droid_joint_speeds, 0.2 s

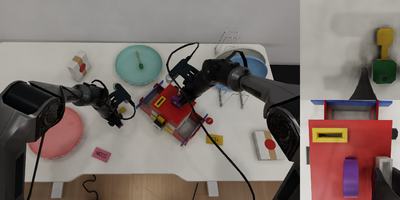R joints 20 111 -68 13 35 -40, 369 -134 142, 16 21 -96, 76 -65 -1, 15. L joints -26 129 -66 -7 21 30, 344 120 13, 9 -12 -99, -76 -65 0, 47. Camera -2 1 854, 44 -2 -90, -1 -100 2

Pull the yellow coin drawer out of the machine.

[0.01, 0.00, -0.01, -0.01, 0.00, 0.01, 1.00, 0.01, -0.01, 0.02, -0.07, -0.05, 0.10, 0.99]
